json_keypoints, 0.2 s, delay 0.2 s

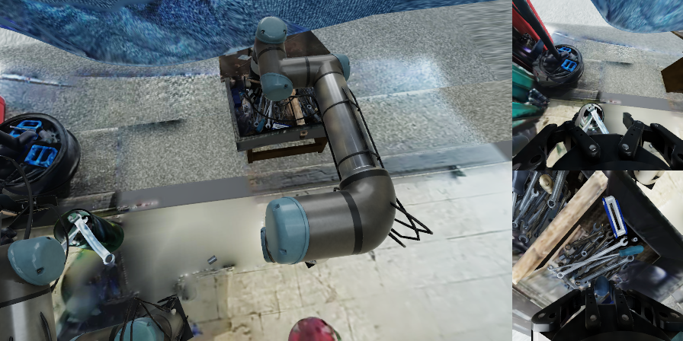R 514 -329 291, 15 8 -99, -44 90 0, 33. L 396 352 414, 36 -9 -93, -24 -97 0, 88. Camera -24 -44 1083, 34 -18 -92, -47 -88 0
{"right": {"points": [495.6, -338.3, 409.3, 525.5, -352.3, 291.0, 502.2, -305.0, 291.2]}, "left": {"points": [352.8, 362.9, 525.2, 383.1, 299.5, 414.1, 408.9, 403.9, 413.6]}}

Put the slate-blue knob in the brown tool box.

{"right": {"points": [496.8, -340.7, 396.7, 530.2, -362.1, 278.3, 499.7, -300.1, 278.7]}, "left": {"points": [352.7, 362.8, 525.4, 383.0, 299.5, 414.2, 408.9, 403.7, 413.8]}}
